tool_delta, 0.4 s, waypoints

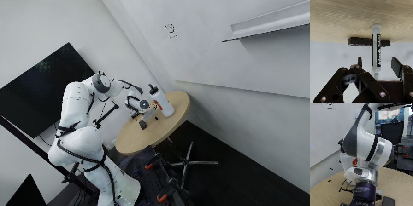R -481 471 1287, -46 37 81, -87 0 -49, 60. Camera 546, -23 34 91, 83 56 0

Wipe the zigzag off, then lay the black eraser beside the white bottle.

R478504447500503500501
